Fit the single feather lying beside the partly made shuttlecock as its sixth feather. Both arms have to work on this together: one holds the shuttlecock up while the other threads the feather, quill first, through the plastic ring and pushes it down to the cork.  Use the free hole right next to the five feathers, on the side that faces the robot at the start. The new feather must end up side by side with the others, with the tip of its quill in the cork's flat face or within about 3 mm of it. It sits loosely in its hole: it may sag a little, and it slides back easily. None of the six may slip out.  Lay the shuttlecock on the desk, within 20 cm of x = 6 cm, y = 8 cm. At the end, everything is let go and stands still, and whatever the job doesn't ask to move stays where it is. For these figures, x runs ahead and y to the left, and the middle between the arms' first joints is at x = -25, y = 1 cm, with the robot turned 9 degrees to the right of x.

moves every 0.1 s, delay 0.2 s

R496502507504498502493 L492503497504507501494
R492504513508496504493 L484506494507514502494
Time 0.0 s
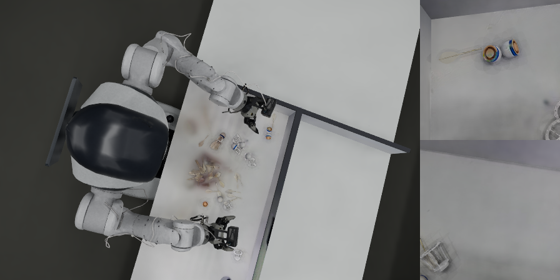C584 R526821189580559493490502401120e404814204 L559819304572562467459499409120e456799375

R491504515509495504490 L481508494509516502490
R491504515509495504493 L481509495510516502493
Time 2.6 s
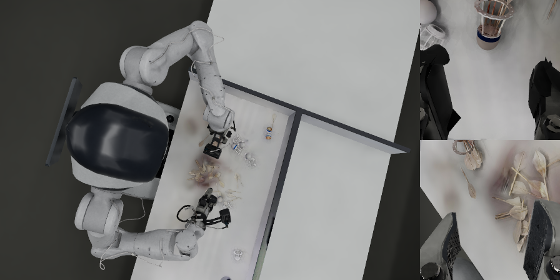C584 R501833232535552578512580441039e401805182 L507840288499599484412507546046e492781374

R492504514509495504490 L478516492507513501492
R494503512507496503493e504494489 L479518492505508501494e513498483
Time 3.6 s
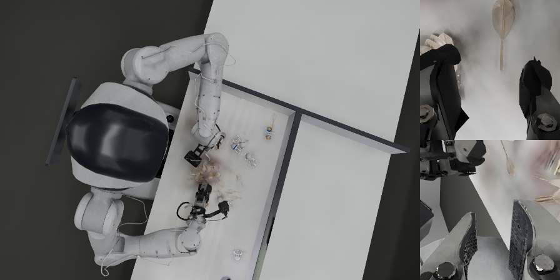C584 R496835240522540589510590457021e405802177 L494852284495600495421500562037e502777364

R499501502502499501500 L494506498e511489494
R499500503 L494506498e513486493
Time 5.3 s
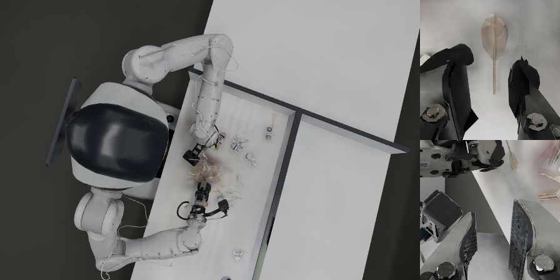C584 R495836241521539590509591459021e406800175 L493860286496600495421500562022e506773363

L500506505
L500504503e502496500
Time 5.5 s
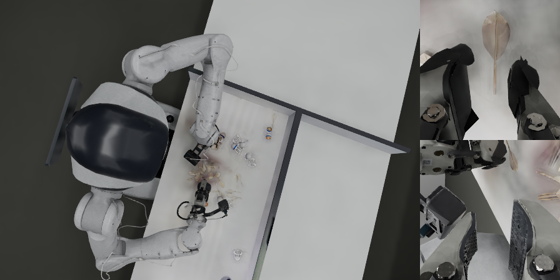C584 R496836241521539590509591459021e406800175 L493861287496600495421500562022e505773364

L500502502e503495500
hold
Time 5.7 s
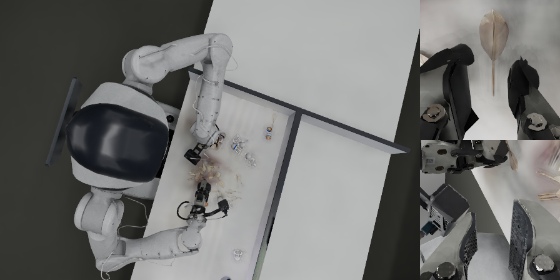C584 R496836241521539590509591459021e406800175 L493862287495600495421500562022e506772364

hold
hold
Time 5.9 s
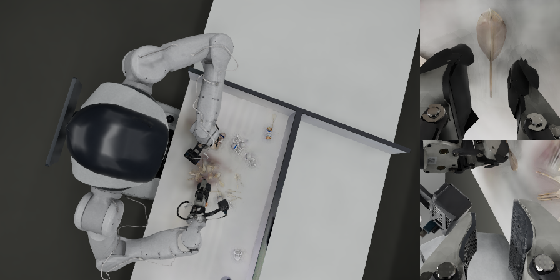C584 R496836241521539590509591459021e406800175 L494862287496600495421500562022e506772363

hold
L501502502
L502504504
L504505506
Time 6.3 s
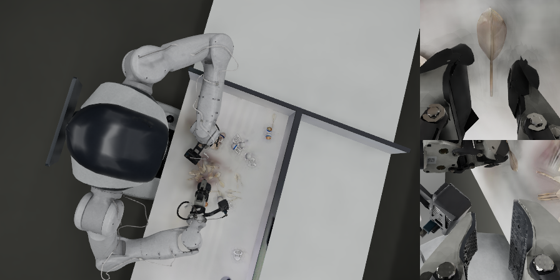C584 R496836241521539590509591459021e406800175 L494862287495600495421500562022e506772364

L504506507
L502507505
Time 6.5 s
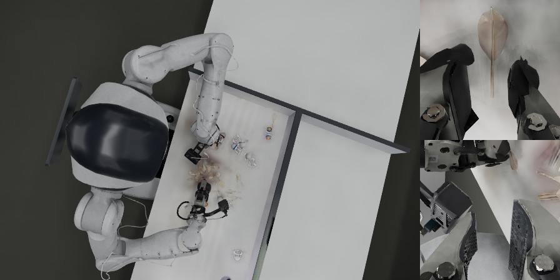C584 R496836241521539590509591459021e406800175 L494863288496600495421500562022e506772364

L500507504
L499505502500500500489
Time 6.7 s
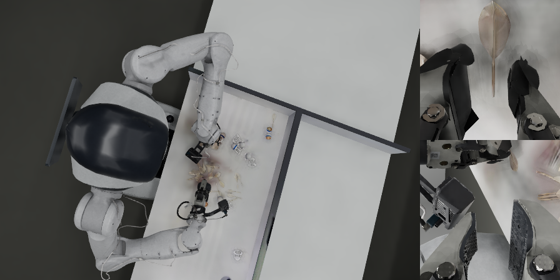C584 R496836241521539590509591459021e406800175 L495864289496600495421500561022e505772364

L499502501500500500489
L499501501500500500493
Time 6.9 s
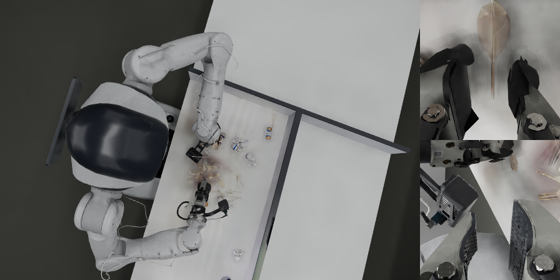C584 R496836241521539590509591459021e406800175 L495865289496600495421500562018e505772364

hold
hold
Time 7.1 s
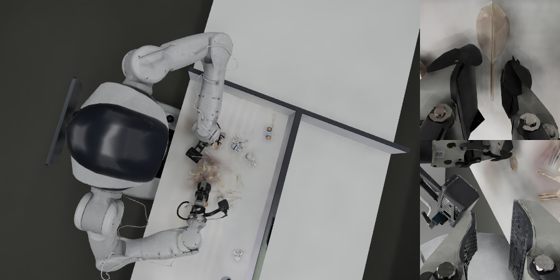C584 R496836241521539590509591459021e406800175 L495865289496600495421500562012e505772365

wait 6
L500501501
hold
hold
hold
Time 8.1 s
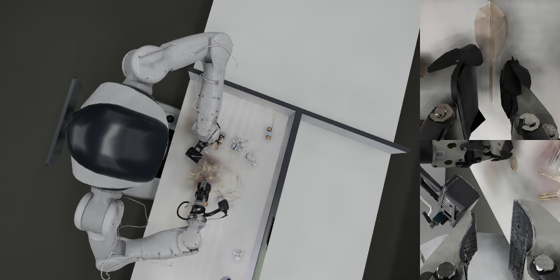C584 R496836241521539590509591459021e406800175 L495865289496600494421500562012e505772365

hold
hold
L500501500
L500502500
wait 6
L500501501500500500495
L500501501500500500495
L500501501501500500495
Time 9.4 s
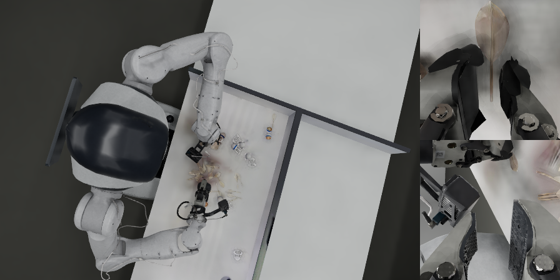C584 R496836241521539590509591459021e406800175 L495865289496600494421500562009e505772365

L500499499
hold
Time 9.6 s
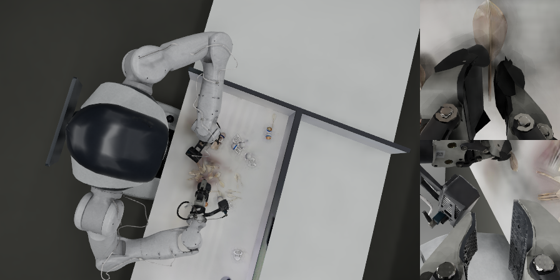C584 R496836241521539590509591459021e406800175 L495865290496600495421500562002e505772365

hold
hold
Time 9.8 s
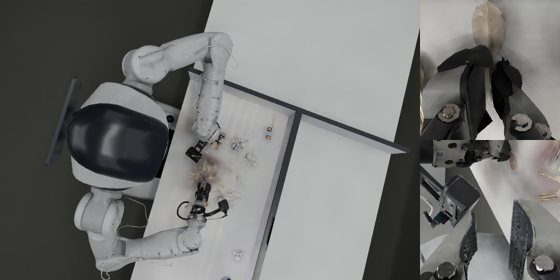C584 R496836241521539590509591459021e406800175 L495865289496600495421500562001e505772365

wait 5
L501496500
L500493500
L501488500
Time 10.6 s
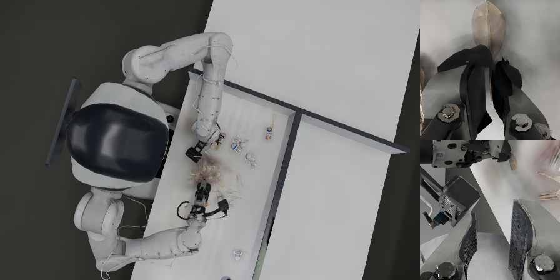C584 R496836241521539590509591459021e406800175 L495865289496600495421500562001e505772365

L501485501
L502490500
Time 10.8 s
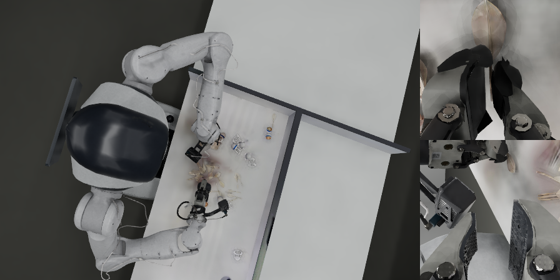C584 R496836241521539590509591459021e406800175 L494863289496600495421499562001e506771365

L501497500
hold
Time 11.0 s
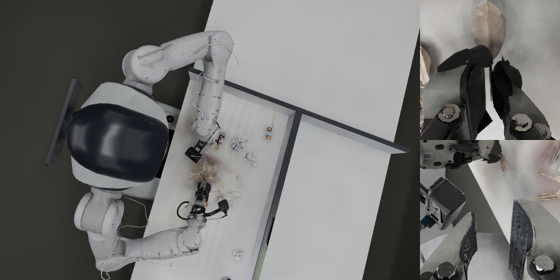C584 R496836241521539590509591459021e406800175 L495860289496600495421500562001e506771365

hold
L502486500496498500500
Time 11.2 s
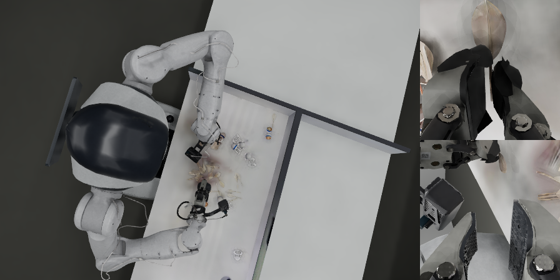C584 R496836241521539590509591459021e406800175 L495859289496600494421500561001e506770366

L503471499492495500500
R499499515 L506471497488493499500
R497498530 L506479496486492498500
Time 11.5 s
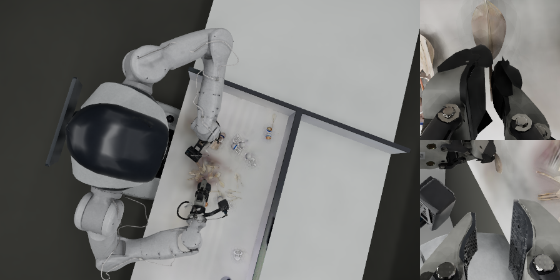C584 R496836242521539590509590458021e406800175 L495853288496599487419504558001e504767371

R496496531 L504488498490494499500
R495497531 L501490499492495500500
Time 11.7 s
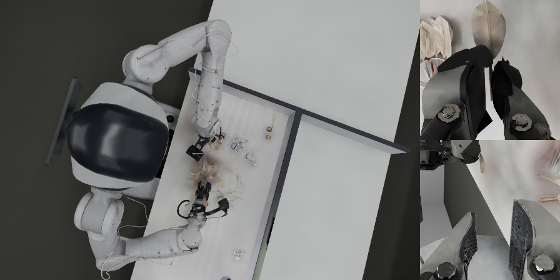C584 R496836246522539589509590458021e406801176 L497850288499598479416510554001e503765375

R497498534 L503489498490494499500
R495497540 L504488499489493499500
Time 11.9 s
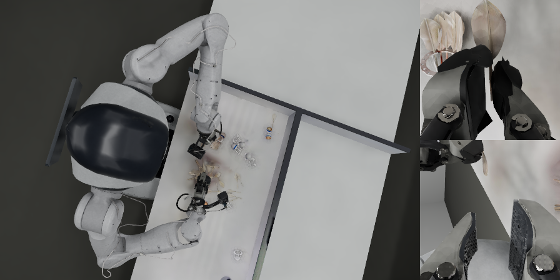C584 R495835251522539589509590458021e406803178 L497848287499596474414513550001e500764379

R496497528 L501492500493496500500
R497498526 L502492499493496500500
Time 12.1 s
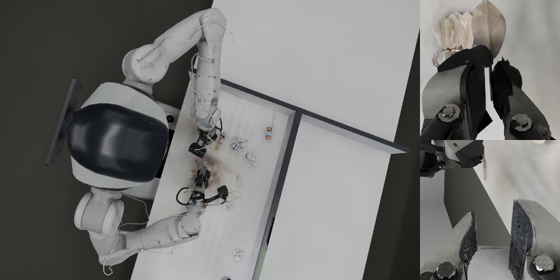C584 R495835259521539589509590458021e406804180 L498846286502594466412518544001e498762382

R499500526 L503490498491495500500
R498499527 L503491500492495499500
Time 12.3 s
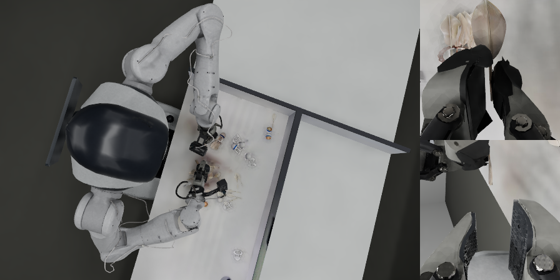C584 R495835263521539589509590458021e407806182 L499844286503592461411520541001e496760385

R500498521 L501493500494496499500
R501498513 L499496500497498500500
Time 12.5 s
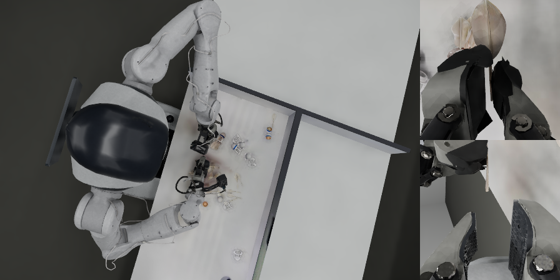C584 R494835269521539590509591458021e408807184 L500842286505590456410523537001e494759388

R502500510
R504502509 L500500500499499500500
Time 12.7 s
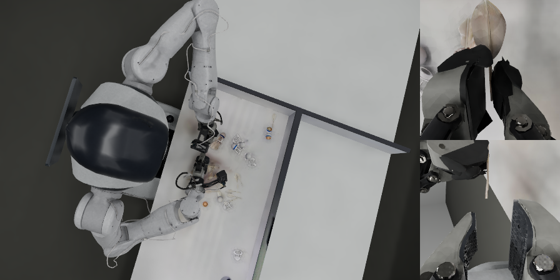C584 R494835272521539590509591459021e408808186 L500841285506588454409524534001e492758389

R504503510
R504502508 L499500500
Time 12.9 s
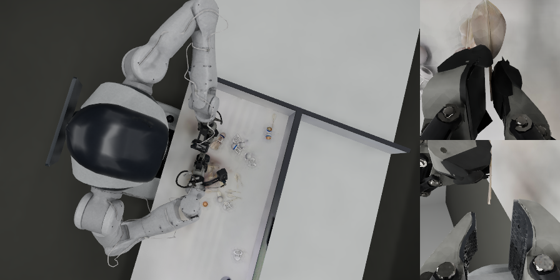C584 R495835273521539590509591459021e409808187 L500841285506588453409524534001e492758389

R503502507
R502501505
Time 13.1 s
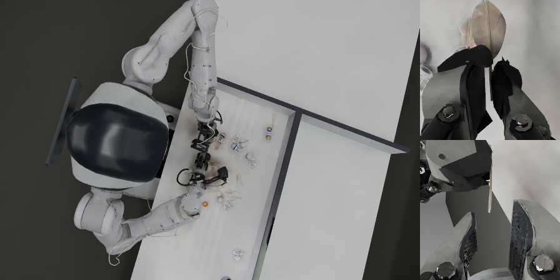C584 R495836275521539590509591459021e410809188 L500841285506588453409524534001e492758389

R502501506
R503502506
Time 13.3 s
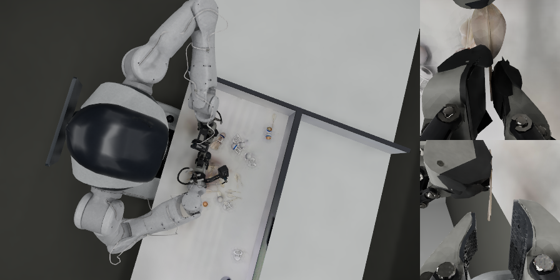C584 R496836276521539590509591459021e411809189 L499841285506588453409524534001e492758389

R503501505
R502500502
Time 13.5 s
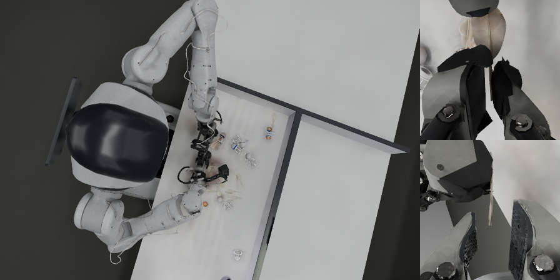C584 R496837277521539590509591459021e411810189 L499841285506588453409524534001e492758389

hold
hold
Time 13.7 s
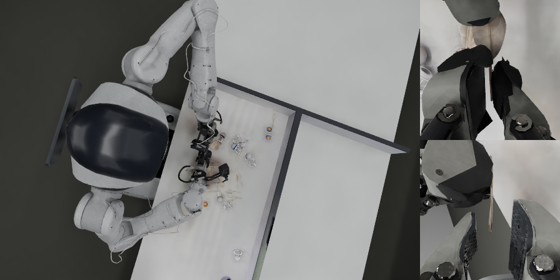C584 R497837277521539590509591459021e412810190 L499841285506588453409524533001e492758389

hold
R501500503
R501501506501500500500
R501500506
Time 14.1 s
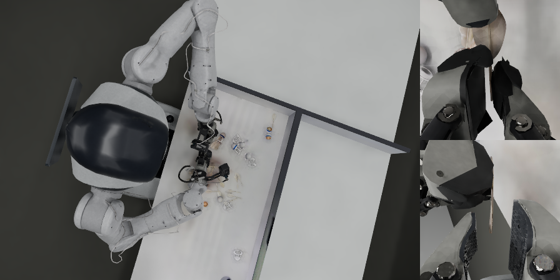C584 R497837278521539590509591459021e412810190 L499841285506588453409524533001e492758389

R500500503501500500495
R500500501500500500495
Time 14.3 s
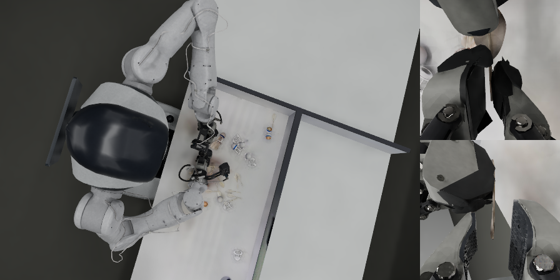C584 R497837279521538590509591459021e412810191 L499841285506588453409524533001e492758389

R500500500500500500495
R500500500500500500495
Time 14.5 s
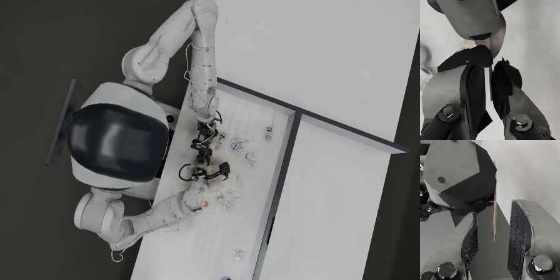C584 R497837279521538590509591460017e412810191 L499841285506588453409524533001e492758389

R500500500500500500495
R500500500500500500495
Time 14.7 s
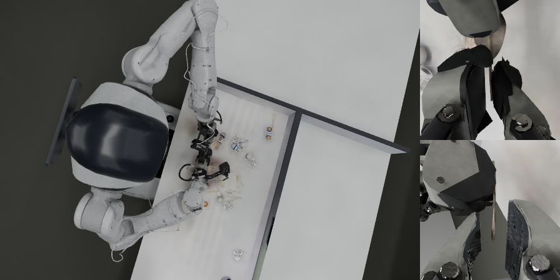C584 R497837279521538590509591460014e412810191 L499841285506588453409524533001e492758389

R500500500500500500495
R500500500500500500495
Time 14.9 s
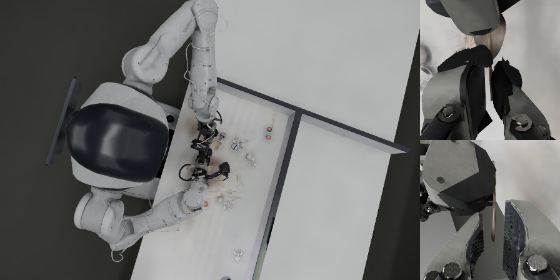C584 R497837279521538590509591460010e412810191 L499841285506588453409524533001e492758389

R500500500500500500495
hold
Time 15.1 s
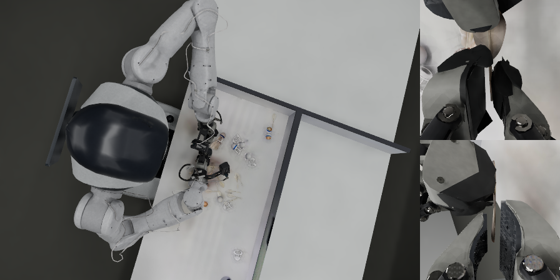C584 R497837279521538590509591460004e412810191 L499841285506588453409524533001e492758389

hold
hold
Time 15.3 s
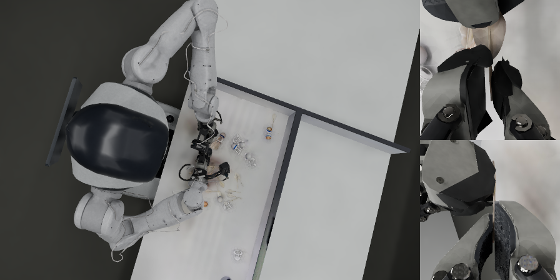C584 R497837279521538590509591459000e412810191 L499841285506588453409524533001e492758389

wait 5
L500500500500500500516
L500500500500500500516
L500500500500500500511
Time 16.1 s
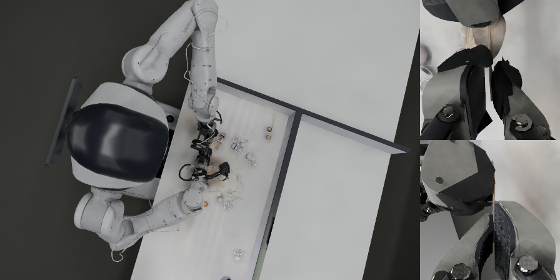C584 R497837279521538590509591459000e412810191 L499841285506588453409524533009e492758389

hold
hold
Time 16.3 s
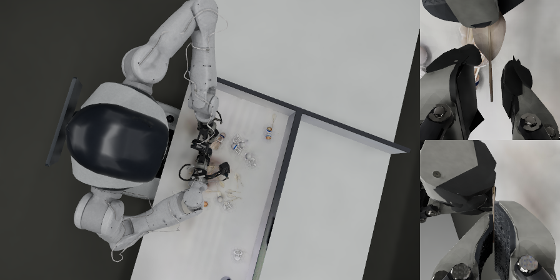C584 R497837279521538590509591459000e412810191 L499841285506588453409524533015e492758389

hold
hold
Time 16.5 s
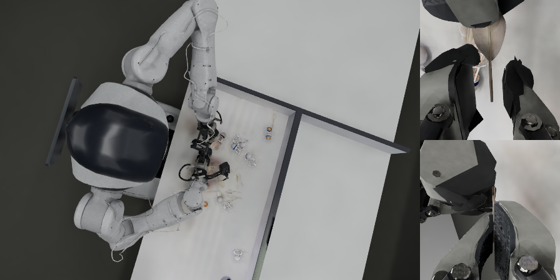C584 R497837279521538590509591459000e412810190 L499841285506588453409524533015e491758390

R497495488500499499500 L504494511499501502500
R495490476499499498500 L508488522498502503500
R496494474496498491500 L516496517496505507507
R496498480494495485500 L518506505493509511507
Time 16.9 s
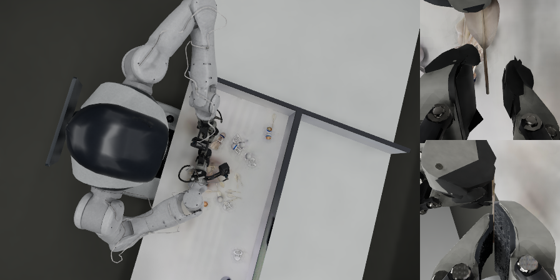C584 R496835275521538590511591459000e411809188 L500839289503587452409522535015e489755392

R496501484493494483500 L523513501492509512510
R498501486493495483500 L522514499492510513507
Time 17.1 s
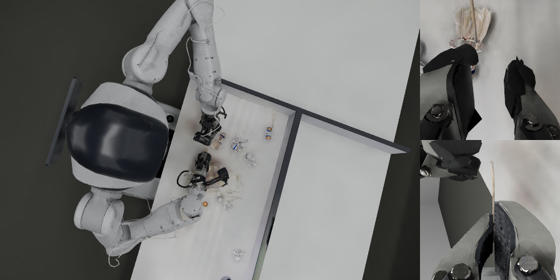C584 R495834271521539590522587457000e409807185 L502840290491584447410516541021e489753393

R497502487493495483500 L521515499493510513509
R497502488494494483500 L522515498493510513506
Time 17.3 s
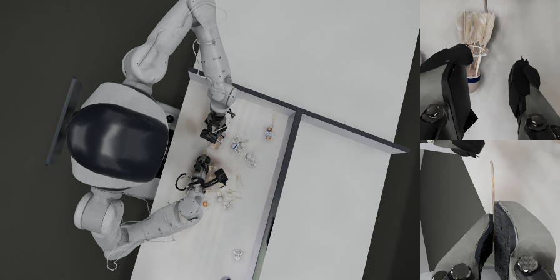C584 R495833268524541588538580453000e408805182 L506843290475578443413508549027e492756390

R497503488494494483500 L520513498493508512508
R497503487493495483500 L518512498494507510505
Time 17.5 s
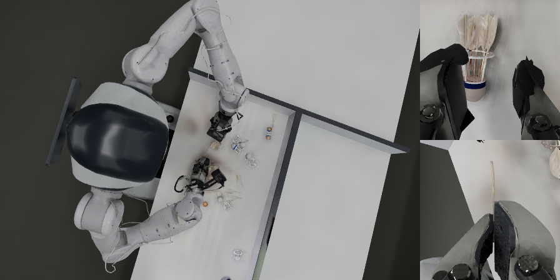C584 R495834266525541588550572452000e407804180 L509846290464572441416503555032e496760385

R497502487493495484500 L511507498497504505500
R497501488493495484500 L505503498e512492491
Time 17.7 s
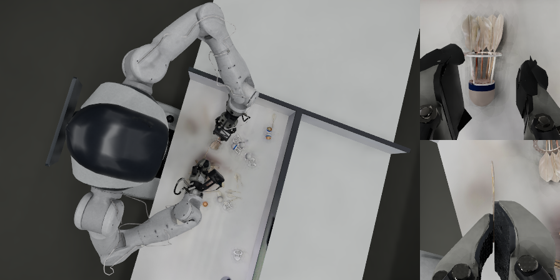C584 R494834263527542587561562451000e405802178 L512848290457567440419500558035e499762381

R497502488493495483500e489495496 Le510486495
R496502488494494483500e488495497
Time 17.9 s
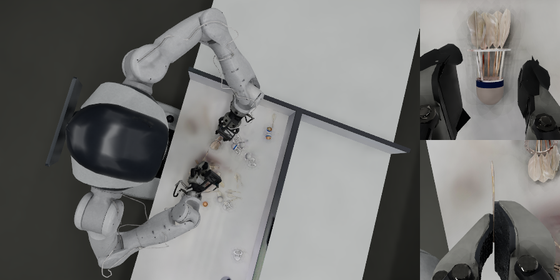C584 R494834261529543586570552450000e404801176 L513848289456567440419500558035e501761380

R497502488494495484500
R498502488494496485500
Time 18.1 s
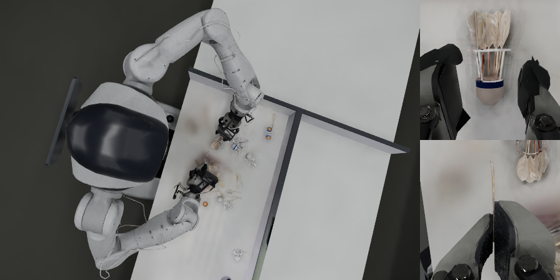C584 R494834259531543585578540452000e402800176 L513848290456567440419500559035e502760379

R497502492496497490500 Le507490496
R498502493496497492500 Le508488495
